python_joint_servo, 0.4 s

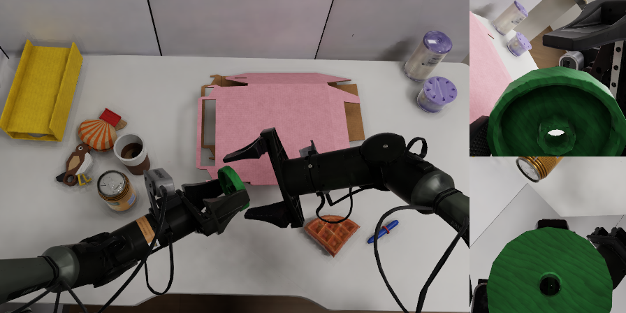R joints 22 90 -49 77 56 18, 237 -13 231, -1 89 -46, -70 -33 -63, 96. L joints -46 89 -19 15 -61 -57, 229 8 229, 52 -85 -11, -50 -41 76, 77. Camera 10 5 863, 40 -1 -91, 0 -100 1
right.servo_j([0.380, 1.568, -0.854, 1.347, 0.973, 0.318])
right.gripper.move(0.096)
left.servo_j([-0.797, 1.552, -0.330, 0.270, -1.065, -0.989])
left.gripper.move(0.077)

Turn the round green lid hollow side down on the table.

right.servo_j([0.401, 1.584, -0.853, 1.373, 0.956, 0.301])
right.gripper.move(0.093)
left.servo_j([-0.796, 1.549, -0.340, 0.276, -1.076, -0.991])
left.gripper.move(0.066)
